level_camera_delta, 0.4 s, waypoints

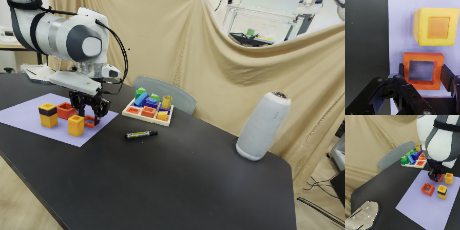R -226 349 543, -1 100 -2, -98 -1 18, 54. Camera 372, 10 43 90, 97 -23 0

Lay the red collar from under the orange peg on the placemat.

R499507514502501498460
